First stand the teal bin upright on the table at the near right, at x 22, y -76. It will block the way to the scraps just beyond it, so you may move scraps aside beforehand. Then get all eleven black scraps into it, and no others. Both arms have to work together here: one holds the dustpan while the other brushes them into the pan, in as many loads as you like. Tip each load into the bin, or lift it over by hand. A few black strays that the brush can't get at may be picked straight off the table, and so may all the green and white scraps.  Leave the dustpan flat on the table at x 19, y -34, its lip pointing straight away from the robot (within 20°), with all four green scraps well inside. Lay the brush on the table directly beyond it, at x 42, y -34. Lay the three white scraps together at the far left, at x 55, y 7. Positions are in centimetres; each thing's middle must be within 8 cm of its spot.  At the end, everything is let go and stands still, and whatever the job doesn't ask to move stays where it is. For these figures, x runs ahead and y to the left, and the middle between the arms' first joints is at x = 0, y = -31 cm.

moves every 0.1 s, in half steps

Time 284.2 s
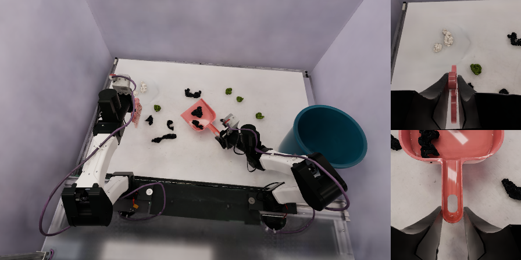C562 R521722363438546564574506567026 L432683389502528596600501498008

R494462549499460484490 L460540497516482501500
R492466545497454482490 L473522510512486501500
R493476535494452480490 L477514518506486500500
R494484523490450479490 L478508522502486500500
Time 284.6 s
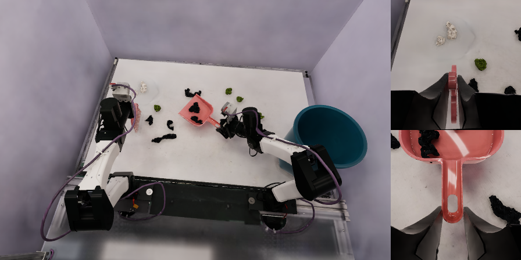C562 R521719370433553551563504578026 L431689387499526596600500501008

R495486516490450479490 L480512522498488498500
R495482518490452481490 L480514522496488500500
R497482518492454481490 L480510520498490500500
R493482519492454481490 L481502518500490502500
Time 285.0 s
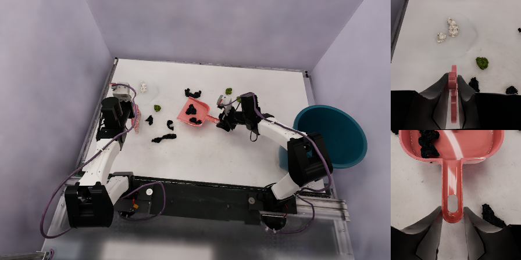C562 R521719374431563535547503588026 L430691388497529596600499503008

R489480519495454482490 L481496518502490502500
R483478519495454482490 L483494517504492502500
R482476520495456482490 L481496518504492502500
R481476518495456482490 L481496518504492502500
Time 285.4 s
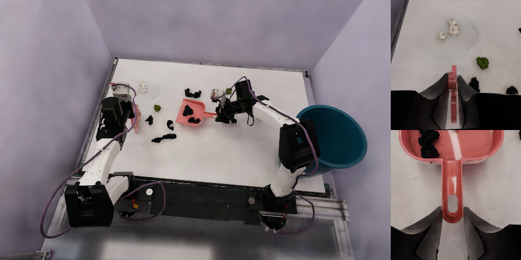C562 R519719380432571520530501595026 L430691388497530595600499504008

R479476516495456484490 L483496517504492502500
R483488507495460484490 L485496517504492502500
R480500500493462487490 L485496517502492502500
R483516485493470487490 L483496517504492502500
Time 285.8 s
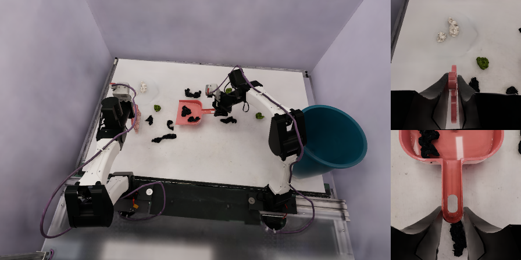C562 R518720385436576509515501599026 L430691388497530595600499504008

R487522483495478488490 L481496518504492502500
R493518483497486492490 L481494518504492502500
R495510490500492494490 L483494517504492502500
R496506496502494496490 L485496517504494502500
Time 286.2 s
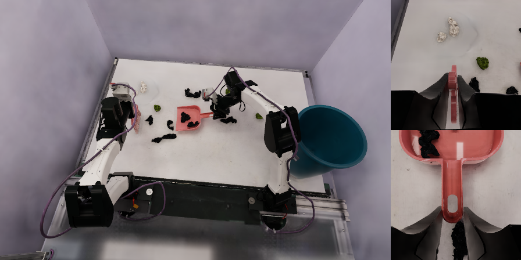C562 R517725383439579503509503600026 L430691388497530595600499504008

R496508498502496496490 L485494517504492502500
R494510496 L483496517502492502500
R494506496 L483496517504492502500
R494508496 L481494518504492502500
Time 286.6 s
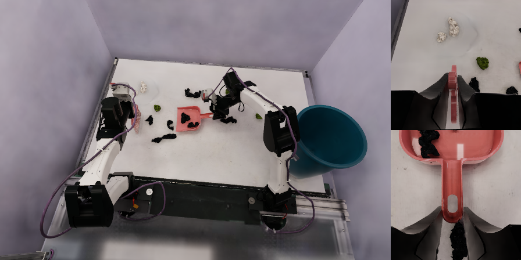C562 R517726383440580504509502600026 L430692388497530595600499504008

R496512494 L483494515504492502500
R495512492 L483494517504492502500
R495510492 L485496517504494502500
R495506492 L483494517504492502500
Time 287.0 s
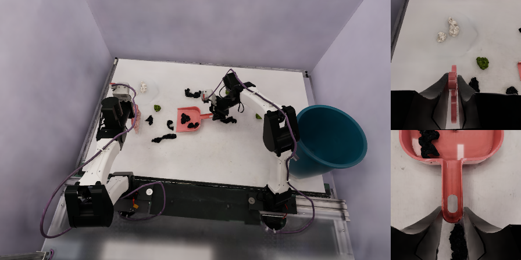C562 R517728383440580504509502600026 L430692388497530595600499504008

R495502492 L483496517504492502500
R495500492 L485496517504494502500
R495500490 L483494517504492502500
R495500490 L483494517504492502500
R495500490 L485496517504494502500
R497500490 L483496517504492502500
R497500490 L483494517504492502500
R497500492 L483494517504494502500
R497498492 L483494515504492502500
R497500492 L483494517504492502500
R497500492 L485496517504494504500
R497500492 L483494517504494502500
R499500492 L483494517504492502500
R499500492 L484498523504490504500
R499502492 L484502529506488504500
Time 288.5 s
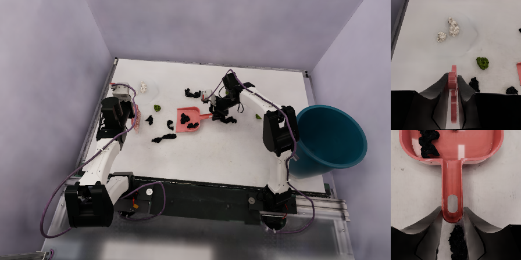C562 R517728383440580504508501600026 L430692388496530595600499505008

R500504494 L505504534506488504500
R500506494 L527500534508490501500
R499506492 L555492532510492499500
R499508492 L565484531512488499500
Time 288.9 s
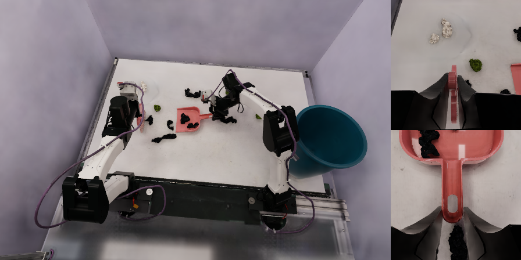C562 R517728383440580504508501600026 L437693390498529596600499503008

R499506492 L565484529510486499500
R499506492 L565482529510482497500
R499504492 L561478529510480497500
R499504492 L563478531510480497500
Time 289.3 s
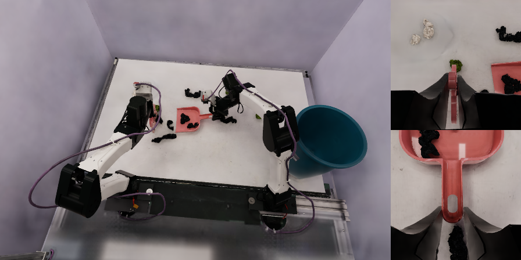C562 R517729384440580504508501600026 L452694391499530595600499501008

R499504492 L563480529510480497500
R499504492 L563480529510480495500
R501504492 L558482527508482495500
R501504492 L556486526508482497500
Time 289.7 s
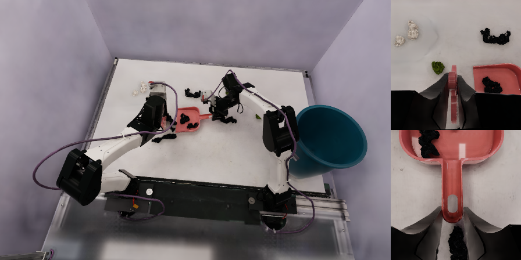C562 R516729383440580504508501600026 L465693392499530595600499502008

R501504492 L550490524506482500500
R502504494 L544498521504482502500
R502504494 L534498519502484502500
R502504494 L526498518502484502500
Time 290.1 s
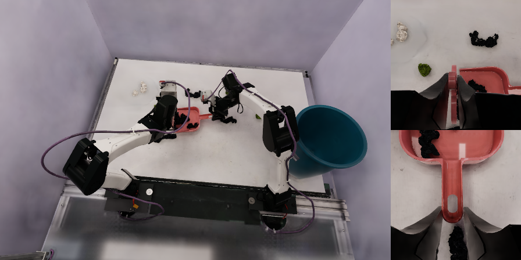C562 R516729383440580504508501600026 L474693392497529596600498503008

R502504494 L520494518504484502500
R502504494 L518490519504486500500
R502504494 L516486521504488500500
R502504494 L516480523506488498500
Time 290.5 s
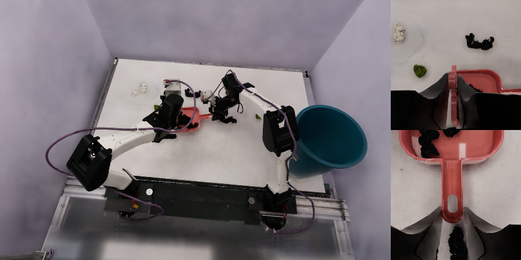C562 R516729383440580504507501600026 L477692393496529596600498505008

R502504494 L520480522506488498500
R502504494 L526478522508490495500
R502504494 L522468518509492491500
R502504494 L515456515511492487500
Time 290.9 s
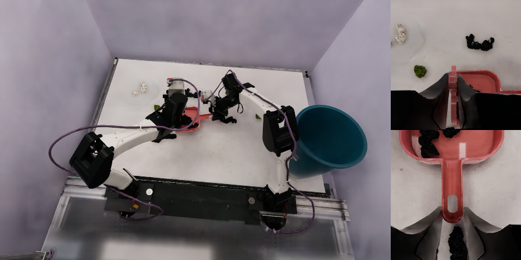C562 R516729383440580504507501600026 L479690394494529596600500507008

R502500494 L501442510509496485500
R502496494 L484434505505498486500
R504478494497498510490 L457430495502500494500
R506462496499498518490 L437428493500500500500
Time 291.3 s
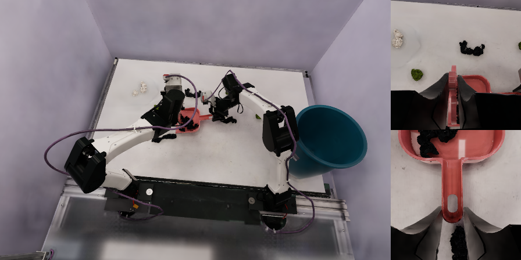C562 R517729382440580502507502600026 L479681392498526596600493504008

R504460500500500520490 L440450499498496504500
R502448502503500532490 L428474500495494512500
R503430510506500544490 L422496500491496517500
R501428512510500543490 L428506502489496517500
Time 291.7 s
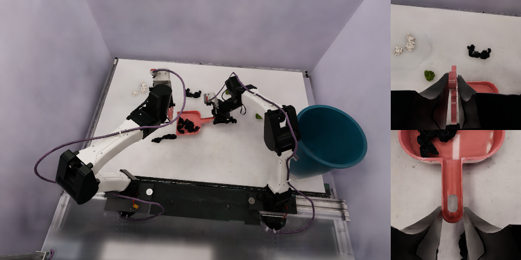C562 R518730379434575497507510599026 L469675391496527596600493506008

R494420521516500551490 L416502507493490515500
R486418523520498555490 L415506511495486514500
R482420524520498553490 L421510514495484514500
R480424526520498555490 L415514519495478512500
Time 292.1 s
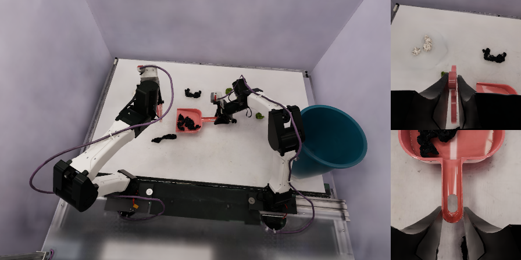C562 R518728379422563497506512599026 L458672392490527596599495512008

R480426526519500557490 L415516519493476511500
R480426524518500555490 L425518518495478508500
R482422522518500551490 L437514515495480508500
R485414519519504541490 L465512509496488506500
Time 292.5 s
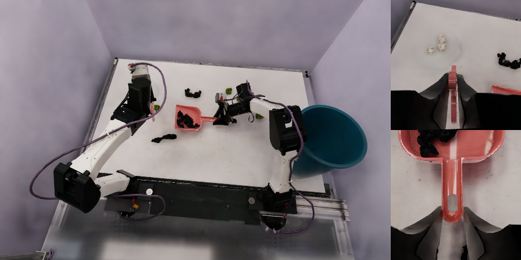C562 R516728379413549499506513599026 L448673394481528594598496521008

R493410513519508531490 L478510506496492506500
R502402500518516523490 L482508505496492506500
R507394493520522518490 L482508505496492506500
R515390487519528515490 L482506505498492506500
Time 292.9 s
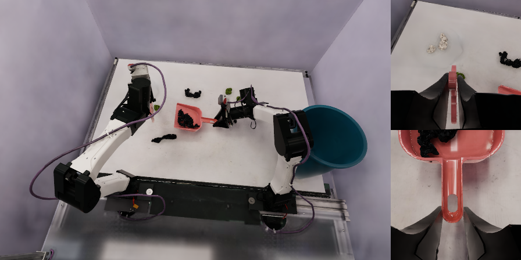C562 R516723374410544504511513599026 L448673393481529594598497521008

R519394488519532511490 L483504507498494506500
R523402492517536507490 L483504507498494506500
R526410494516540505490 L483504507498492504500
R525414492514542503490 L485502507498492504500
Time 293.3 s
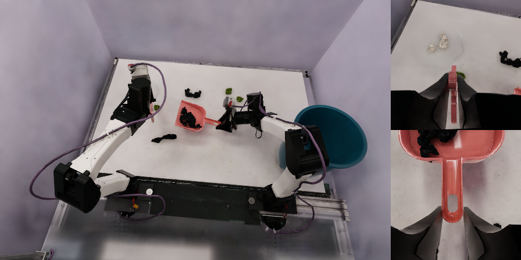C562 R519715368412543517525512596026 L448674393481529594598497521008

R525416490514542503490 L485502507500494504500
R525416490514542503490 L485502509500494504500
R525418488514542503490 L485500509500494504500
R525418484514542503490 L485500509500494504500
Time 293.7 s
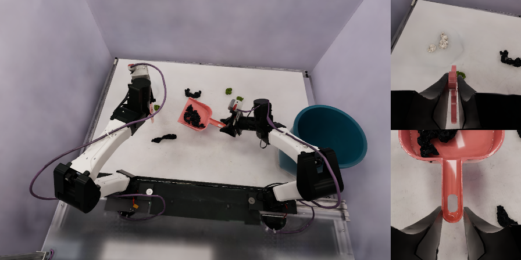C562 R523709363417545533541510591026 L448674393481530594598498521008

R529418484512544505490 L485502509500494504500
R537412481513546507490 L485500509500494504500
R544408478513550507490 L485500509500494504500
R548406478513550509490 L485502509500494504500
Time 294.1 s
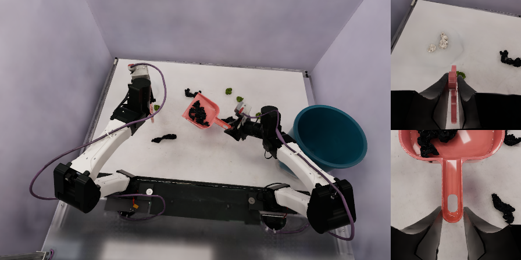C562 R528699358424544549556505582026 L448674393481530594598498521008

R552404478513552511490 L485502509500494504500
R543426489509542509490 L485500509500494504500
R545430486507542509490 L485502509500494504500
R547430484507542509490 L485502509500494504500
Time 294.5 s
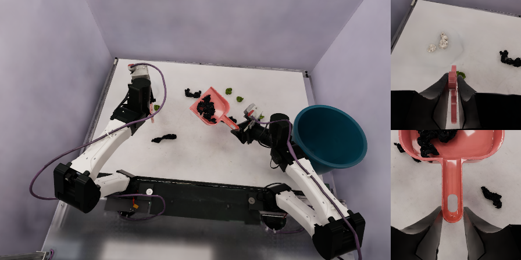C562 R534691354434541562570504572026 L448674393481530594598498521008

R539432489507536509490 L485500509500494504500
R543410487515540513490 L485500509500494504500
R547398486517544513490 L485502509500494504500
R540400493517538513490 L485502509500494504500
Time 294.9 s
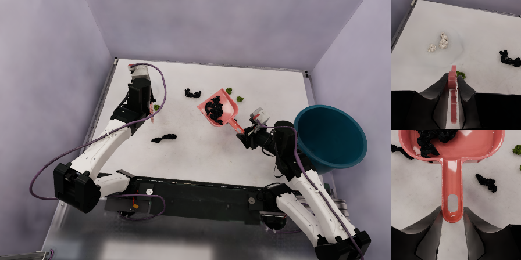C562 R539688349443543570579504561026 L448674393481530594598498521008

R544384492523538514490 L485502509500494504500
R546384494523540516490 L485502509500494504500
R540396495521536514490 L485500509500492504500
R532406497519530515490 L485500509500494504500
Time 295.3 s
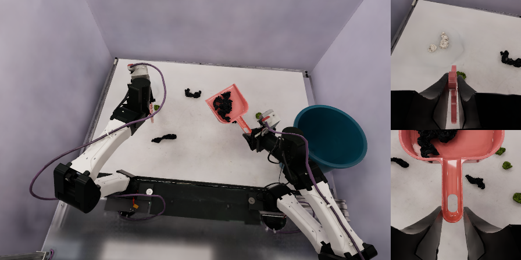C562 R544680347451539578585503552026 L447674393480530593598498521008

R527426506515524513490 L489500509500494504500
R521440510513520511490 L489500509500494504500
R517458509509516509490 L491502509500494504500
R513464509509512507490 L491500509500496504500
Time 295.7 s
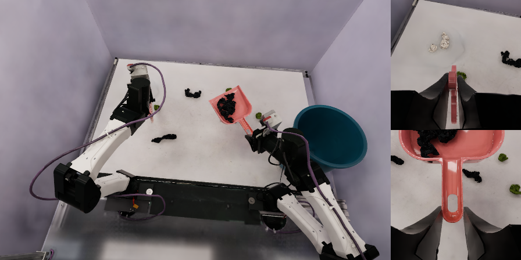C562 R547681345456543579588503547026 L447674393480530593598498522008

R509468509509510507490 L491500509500496504500
R507466511509510507490 L491500509500494504500
R505468514509510507490 L493500509500496504500
R505468514511510507490 L493500509500496504500
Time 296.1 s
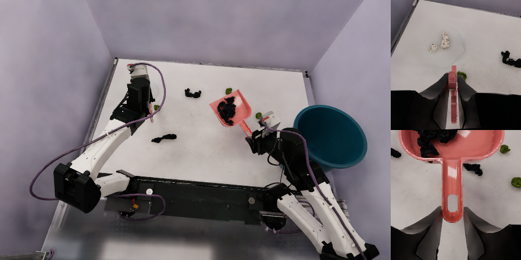C562 R547684344458548577588503547026 L447674393480530593598498522008

R505468516511510507490 L493502509500496504500
R505468516511510507490 L493502509500496504500
R503470516511510507490 L493500509500496504500
R503470516511510507490 L493500509500496504500
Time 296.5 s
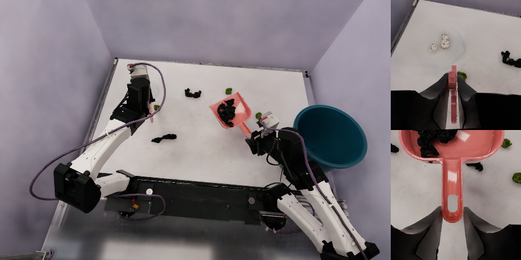C562 R548687344459551576589502546026 L447674393480530593598498522008

R503468516513508509490 L493500509500496504500
R503464518513508509490 L493502509500496504500
R504462520515510511490 L493500509500496504500
R504462520515510511490 L493500509
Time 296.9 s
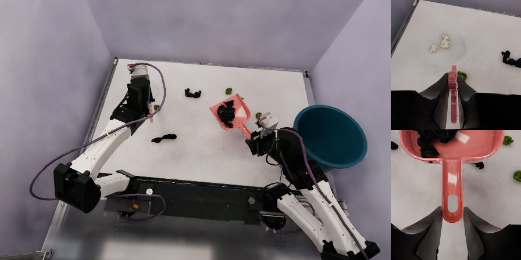C562 R548687343459552575588502547026 L447674393480530593598498522008

R504460520517510511490 L493500509
R504460520515510511490 L493500509
R502460520515510511490 L493500509
R504460520515510511490 L494500506
R504460520517510511490 L496496506
R502458520517508511490 L498492504
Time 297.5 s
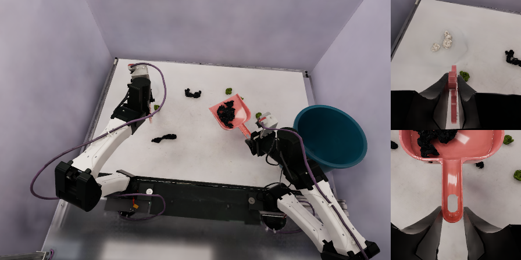C562 R548688343459553575588502547026 L446675394478531593597500523008

R502458520517510511490 L498490504
R502458520517510511490 L500490504
R504458520517510511490 L500490504
R502458520517508511490 L500490504
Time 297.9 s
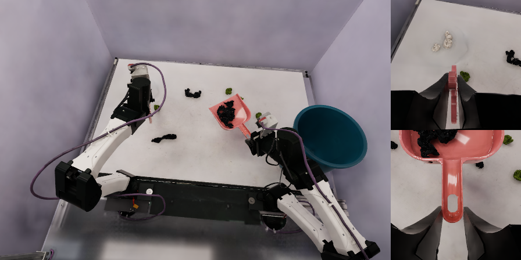C562 R548688343460553575589502546026 L446675394478531593597500523008

R502458520517508513490 L500490504
R500500500500500500490 L500500500500500500500
hold
hold
R499484508508502503490
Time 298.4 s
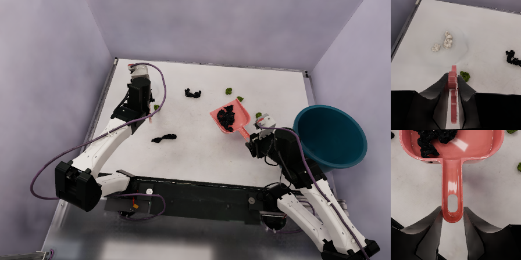C562 R549692341461558571589502546026 L446675394478531593597501523008

R497478510510502505490
R498490506504500502490
R500496502502500500490
R500496504
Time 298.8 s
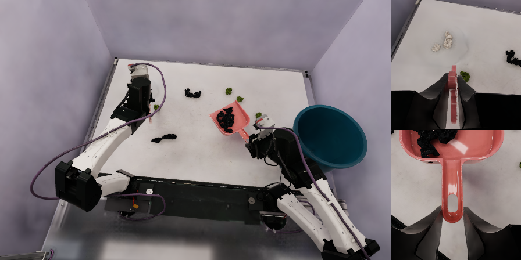C562 R549694340461561569588502547026 L446675394478531593597501523008

R500490506
R499484510508502503490
R497480512510502505490
R497478512510502505490
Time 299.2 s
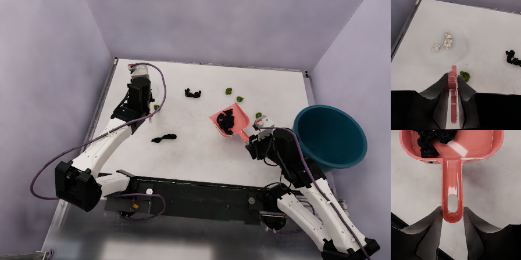C562 R549695340462563568588502547026 L446675394478531593597501523008

R497478512510502505490
R497476512510502505490
R497476514510502505490
R495476514510502505490
R495476514512502505490
R495474514513502507490
R497474514513502507490
R497474514513504507490
R497474516513504507490
R497474516512504505490
R500464522519506509490
R500454528523508510490
R501446532527510512490 L500500500500500498500
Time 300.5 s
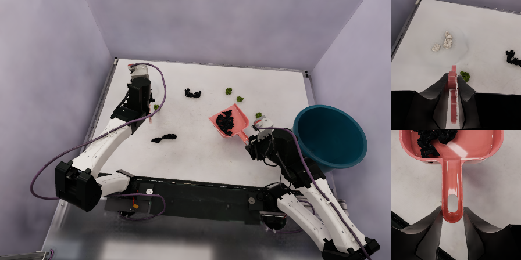C562 R549695339461562568588503548026 L446675394478531593597501523008

R499442536529510514490
R499440538531510514490
R501446534527510512490
R501448534527510512490 L500500500500500496500
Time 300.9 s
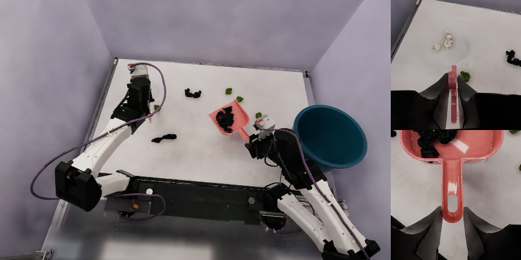C562 R548692341460558571588502548026 L446675394478531593597501523008

R503446534527512512490
R503444536527512514490
R503442536527512514490
R503446532525510512490 L504502500
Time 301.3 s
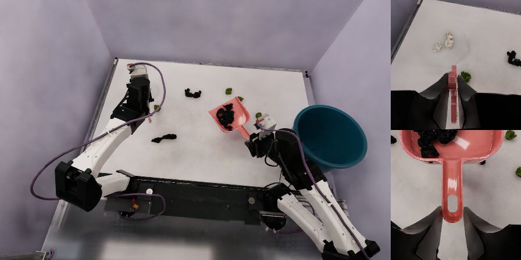C562 R548690342460554574588502547026 L445675394477531592597500524008

R502452528523510510490 L504502500
R504456526521510510490 L504502498
R504458524519510511490 L504502498
R504458524519510511490 L504502498
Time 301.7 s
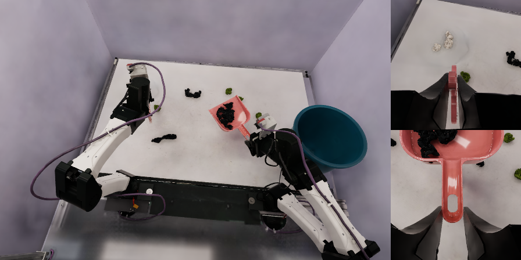C562 R548689343460553574588501547026 L445675394477531592597499524008

R504458522519508511490
R504458522519508511490 L504502498
R502458522519508511490
R504458524519508511490
R504458524519508509490
R502458524519508509490
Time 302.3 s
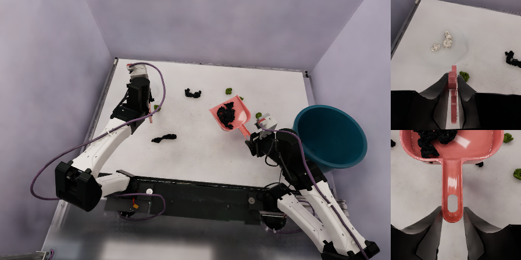C562 R548689343460553575589501546026 L445675394478531592597499524008

R502458522519508509490
R502458522519508509490
R500500500500500500490 L500500500
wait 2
R500492506
